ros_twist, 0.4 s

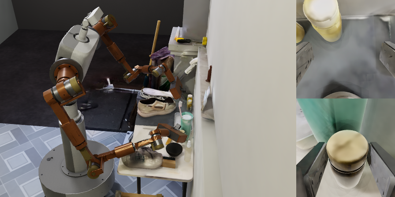R 566 -143 95, 51 68 -53, 80 -60 0, 31. L 574 204 91, 48 -3 -88, -6 -100 1, 53. Camera 519 -1561 1300, -9 82 -56, 99 10 0

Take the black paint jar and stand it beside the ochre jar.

right_twist: {linear: {x: -0.061, y: 0.008, z: 0.023}, angular: {x: -0.01, y: -0.01, z: 0.11}}
right_gripper: {position: 0.000}
left_twist: {linear: {x: -0.037, y: -0.073, z: 0.068}, angular: {x: 0.02, y: 0.08, z: -0.72}}
left_gripper: {position: 0.055}
